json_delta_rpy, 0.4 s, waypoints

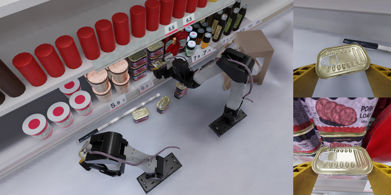R 449 -117 196, 94 2 -34, 2 -100 1, 92. L 293 458 43, 81 25 -53, 29 -96 -1, 93. Camera -108 379 1060, 43 -30 -86, -57 -82 0

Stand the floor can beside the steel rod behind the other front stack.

{"right": {"position": {"x": -2.6, "y": 0.0, "z": -30.2}, "rotation": {"roll": -0.7, "pitch": 2.5, "yaw": 0.5}, "grip": 0.73}, "left": {"position": {"x": 8.5, "y": -1.2, "z": -1.7}, "rotation": {"roll": -0.8, "pitch": 0.1, "yaw": 0.9}, "grip": 1.00}}
